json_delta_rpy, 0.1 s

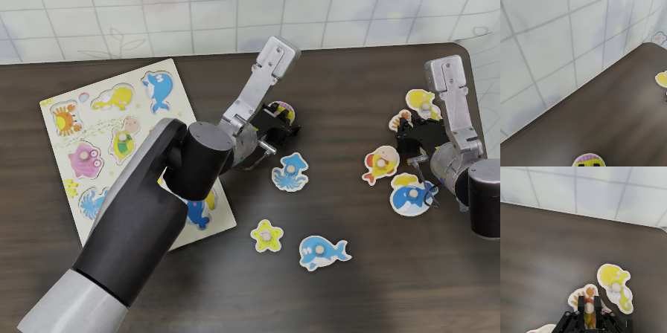R 537 -255 23, 70 12 -71, 17 -99 0, 11. L 573 -53 22, 53 -47 -71, -65 -76 0, 11. Camera 163 23 978, 32 -3 -95, -8 -100 0

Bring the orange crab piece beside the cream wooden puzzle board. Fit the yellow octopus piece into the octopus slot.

{"right": {"position": {"x": -0.3, "y": 3.7, "z": 6.0}, "grip": 0.01}, "left": {"position": {"x": -2.1, "y": 3.3, "z": 6.9}, "rotation": {"roll": 0.1, "pitch": 0.2, "yaw": -0.6}, "grip": 0.00}}
